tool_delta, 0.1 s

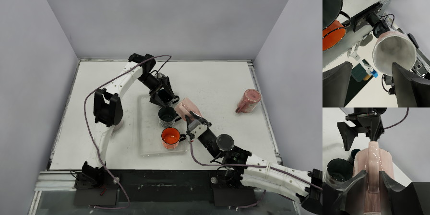R 110 706 385, -60 -9 79, 70 -55 46, 15. L 29 761 493, 74 56 -38, 67 -67 32, 60. Camera 962, -1 86 51, 100 1 0

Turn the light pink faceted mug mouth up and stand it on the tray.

R500500500501501501485 L500500500500500500501
